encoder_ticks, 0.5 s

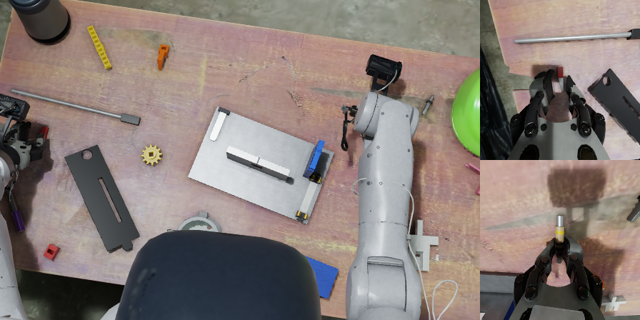R joints -54 -86 84 -57 -83 13 68, 518 -252 15, 26 -4 -96, -16 -99 0, 14. L joints 94 -76 -117 -89 74 -36 -48, 360 456 49, 56 -8 -82, -14 -99 0, 20. Camera 181 -15 1303, 15 2 -99, 15 -99 0
1439,1074,3003,1403,1102,2197,2822,14,3117,1182,711,1032,2894,1640,1497,20

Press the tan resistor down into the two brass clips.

1321,1083,3015,1184,1112,2211,2889,0,3194,1216,737,960,2832,1561,1512,42
